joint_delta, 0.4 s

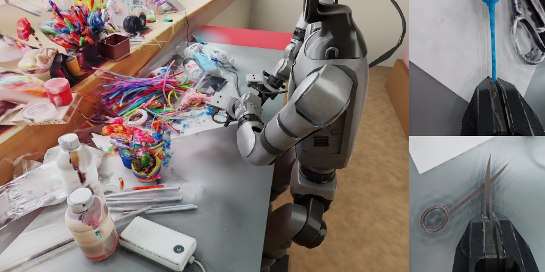R joints -11 -97 72 -28 79 -9 -15, 152 -252 23, 47 13 -87, 27 -96 0, 3. L joints -41 1 -65 10 -89 11 53, 223 -164 23, 43 -56 -71, -20 -82 53, 2. Camera 74 593 557, 23 -74 -63, -95 -30 0

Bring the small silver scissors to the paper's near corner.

R499518501513495503496497 L503498496517507497484498
